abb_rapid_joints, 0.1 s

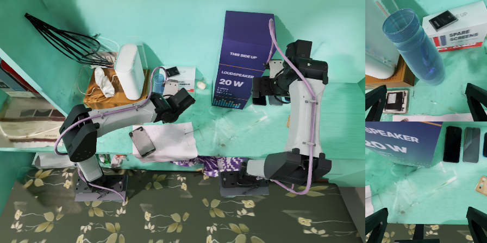R joints -13 75 90 -80 -5 -11, 270 -360 304, 44 -2 -90, -2 -100 1, 90. L joints -58 103 79 -39 -51 -36, 327 29 197, 81 17 -56, -1 -96 -29, 90. Camera -156 -25 875, 47 -3 -88, -3 -100 1
T_ROB_R: MoveAbsJ [-13.5,74.6,89.9,-79.8,-5.1,-11.5], vmax, fine, tool0;
T_ROB_R: g_MoveTo 89.6;
T_ROB_L: MoveAbsJ [-58.5,103.4,79.4,-39.2,-51.3,-36.3], vmax, fine, tool0;
T_ROB_L: g_MoveTo 89.6;

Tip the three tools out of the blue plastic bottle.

T_ROB_L: MoveAbsJ [-59.7,109.4,77.7,-29.7,-65.4,-46.4], vmax, fine, tool0;
